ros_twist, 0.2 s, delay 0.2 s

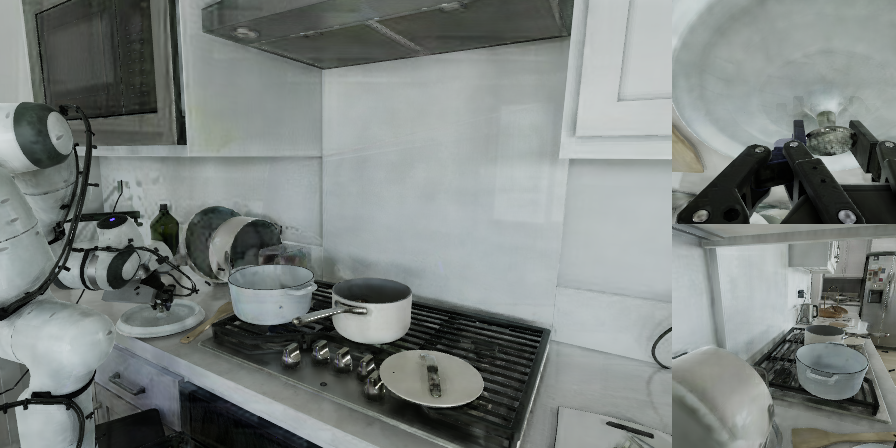R 245 415 45, 34 42 -84, -78 63 0, 36. Camera 72 -816 489, 53 83 -17, 84 -54 0

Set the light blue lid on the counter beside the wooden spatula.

twist: {linear: {x: 0.001, y: 0.001, z: 0.002}, angular: {x: 0.03, y: 0.01, z: -0.01}}
gripper: {position: 0.055}
